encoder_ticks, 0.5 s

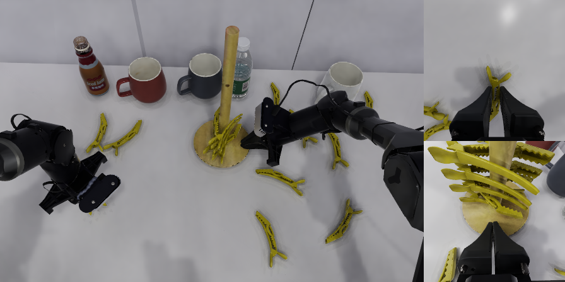R joints 8 124 -82 60 53 -118, 416 -82 23, 7 72 -69, 100 -7 3, 0. L joints -11 95 -51 2 49 112, 273 260 26, 0 0 -100, -81 59 0, 12. Camera 1 4 695, 53 0 -85, 2 -100 2
2135,3464,1120,2725,2654,707,0,1925,3125,1468,2073,2606,3326,12

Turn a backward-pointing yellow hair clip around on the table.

2134,3479,1128,2713,2644,708,0,1924,3140,1483,2076,2575,3322,0
